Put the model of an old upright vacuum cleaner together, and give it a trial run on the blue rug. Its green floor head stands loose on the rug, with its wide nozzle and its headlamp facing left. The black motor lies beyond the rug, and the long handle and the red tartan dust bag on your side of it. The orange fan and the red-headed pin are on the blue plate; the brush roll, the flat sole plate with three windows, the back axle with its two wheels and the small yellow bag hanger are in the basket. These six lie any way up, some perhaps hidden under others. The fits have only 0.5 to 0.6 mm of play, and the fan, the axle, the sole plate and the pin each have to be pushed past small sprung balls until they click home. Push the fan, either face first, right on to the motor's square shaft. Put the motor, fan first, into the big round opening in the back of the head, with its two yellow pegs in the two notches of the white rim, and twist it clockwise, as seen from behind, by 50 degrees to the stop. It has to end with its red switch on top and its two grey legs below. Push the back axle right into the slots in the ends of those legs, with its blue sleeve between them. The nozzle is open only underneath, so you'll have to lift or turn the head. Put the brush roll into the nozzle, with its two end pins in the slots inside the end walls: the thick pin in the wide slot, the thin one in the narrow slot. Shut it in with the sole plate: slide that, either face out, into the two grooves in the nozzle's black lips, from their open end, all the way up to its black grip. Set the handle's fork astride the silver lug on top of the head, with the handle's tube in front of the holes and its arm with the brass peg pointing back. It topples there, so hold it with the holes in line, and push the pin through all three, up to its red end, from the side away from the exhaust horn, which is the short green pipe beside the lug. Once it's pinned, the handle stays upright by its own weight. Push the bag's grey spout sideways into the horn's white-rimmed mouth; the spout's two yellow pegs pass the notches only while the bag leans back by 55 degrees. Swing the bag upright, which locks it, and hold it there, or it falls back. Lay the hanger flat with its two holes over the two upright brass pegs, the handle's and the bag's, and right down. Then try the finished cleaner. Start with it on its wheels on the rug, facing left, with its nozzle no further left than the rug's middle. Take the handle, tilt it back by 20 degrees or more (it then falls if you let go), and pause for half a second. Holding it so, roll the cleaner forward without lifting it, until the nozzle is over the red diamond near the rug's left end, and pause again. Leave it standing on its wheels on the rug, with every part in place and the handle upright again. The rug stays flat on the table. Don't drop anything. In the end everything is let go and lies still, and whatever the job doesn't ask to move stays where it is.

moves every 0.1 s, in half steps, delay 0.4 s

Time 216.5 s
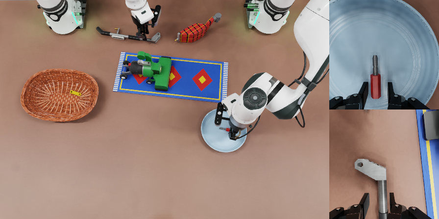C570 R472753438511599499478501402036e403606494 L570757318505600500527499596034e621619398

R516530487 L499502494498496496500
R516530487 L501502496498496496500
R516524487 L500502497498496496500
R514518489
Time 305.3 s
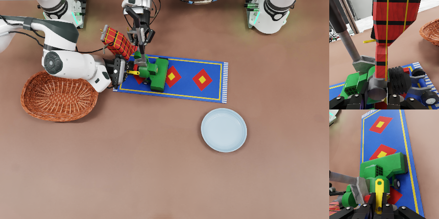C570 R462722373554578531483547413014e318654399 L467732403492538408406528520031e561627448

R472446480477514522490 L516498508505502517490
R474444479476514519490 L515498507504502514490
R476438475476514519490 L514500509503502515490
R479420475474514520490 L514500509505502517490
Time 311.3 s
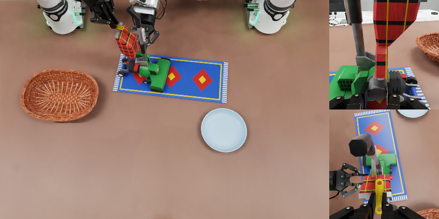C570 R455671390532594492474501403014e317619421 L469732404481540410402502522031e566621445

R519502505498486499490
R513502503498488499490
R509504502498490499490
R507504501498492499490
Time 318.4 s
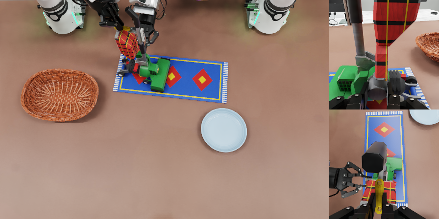C570 R458675391534594496488500401014e319621418 L469732404480540410403502522031e566621445

R500510500
R500508500
R500506500
hold
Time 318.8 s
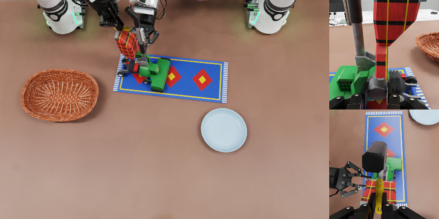C570 R458676391534594495488499401014e319621418 L469732404480540410403502522031e566621445

hold
hold
hold
R500504500
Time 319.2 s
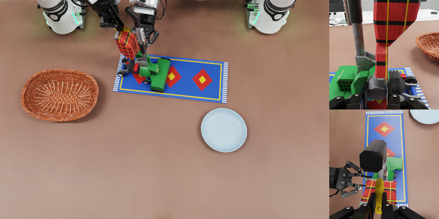C570 R458677391534594496488500401014e319621418 L469732404480540410403502522031e566621445

R499506502
R499510502
R497514500
R497514500
R496514502
R496514502
R496514502
R496514502
R496512502
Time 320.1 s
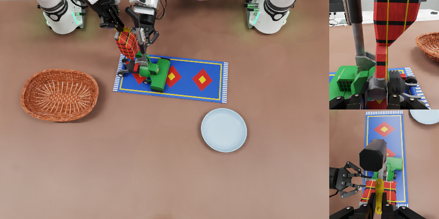C570 R458677391535594496488500401014e319621418 L469732404480540410403502522031e566621445

R496512502
R496512502
R496512502
R496510502
R496510502
R496510502
R496510502
R496510502
R496510502
R496508502
R496508502
R496508502
R496508502
R497512500
R497514500
R497514500
R496514502
R496514502
R496514502
R496514502
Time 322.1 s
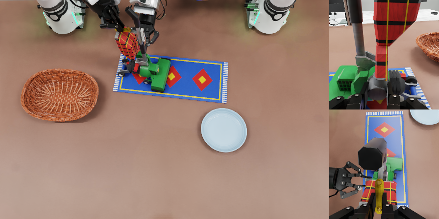C570 R458678391535593496488500401014e318622418 L469732404481540410402502522031e566621445

R496514502
R496514502
R496514502
R496514502
R496514502
R496514502
R496514502
R496514502
R496514502502502504532 L499498502500500500529
R496514502502502504532 L499498502500500500529
R496514502502502504532 L499498502500500500529
R502504501502502501520 L497502503500502500522
R507488498498502499507 L501512506501502498510
R507486498 L502518507
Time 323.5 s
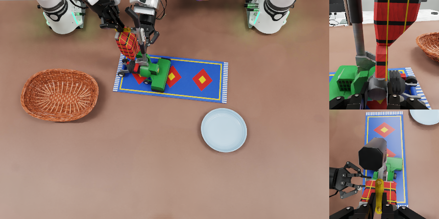C570 R458678391535594496488500401020e318622418 L469732404481540410402502522034e566621445

R507486498 L502520507
R507486498 L501518506
R507486498 L498516506
R505488497 L495512503
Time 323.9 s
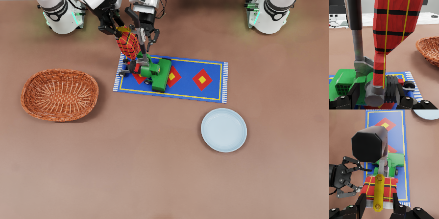C570 R457681392533594497488501401046e318622417 L469730403481538410402501521059e566620446

R504492495 L493508502
R502494494 L494504501
R502498494 L493500499
R501500496 L493498499
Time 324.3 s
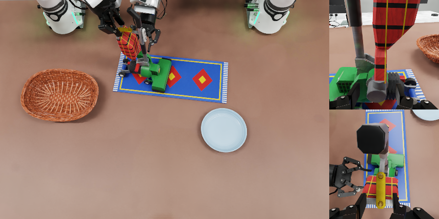C570 R458680392534594497487501401046e318622417 L470731404481539410402502522059e566620446

R498494499 L493498499
R497490500 L494498498
R489470501 L495498503
R482452503 L496498507
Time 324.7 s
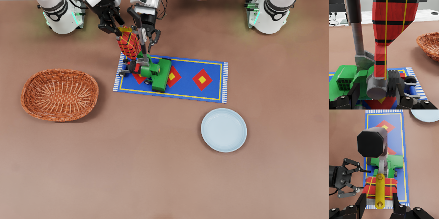C570 R458679392534594496487501401046e318622418 L470732404481540410402502522059e566621445

R469430506 L501500521
R461416510 L505500535
R460424514507498501500 L508500538
R466420513507498501500 L520490545
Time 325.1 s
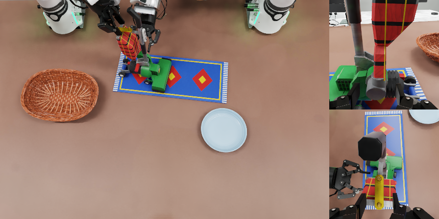C570 R458677391535594495487499401046e318621418 L469732404481540410402502522059e566621446

R473418514510498500500 L533480548498500499500
R477428515510496500500 L541476541
R508430509510500503500 L560444534497502497500
R537432505509504508500 L577412526497506497500
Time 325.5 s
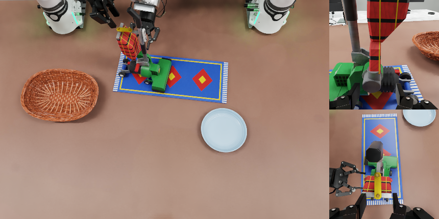C570 R455665390533594492485497401046e318620420 L468732409478540411403501524059e566621447

R564440501510508510500 L585390515497508497500
R582448497509512515500 L589380508498512499500
R589458492509514518500 L590386501500512497500
R563474492507510516500 L593394493499512494500
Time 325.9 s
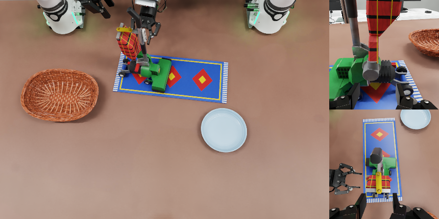C570 R454654391534594492483498401046e319618421 L469731415477540412403501526059e567618449

R533486491506508512500 L592400492498512493500
R506494492506504508500 L586408493498512493500
R491500495509504505500 L575430494498508493500
R484502497510502503500 L569440494498508493500
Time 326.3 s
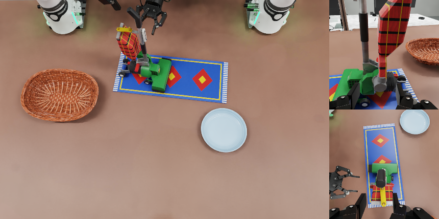C570 R465646391531595492479499402046e330611420 L476716418471539413405499531059e579607452

R486504499512502502500 L563450495498506493500
R488504498509500502500 L559458494499506492500
R492502501 L555460493499504492500
R496502502 L550464492498502493500
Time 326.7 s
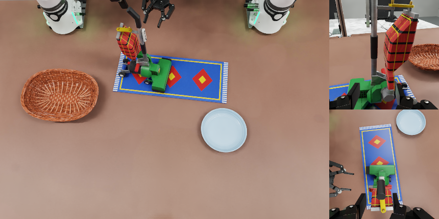C570 R469644390528596490476496403046e338606422 L483704418465539415407498537059e593597456

L548468492498502493500
L543474494498502493500
L543476494498502493500
L542476493498502493500
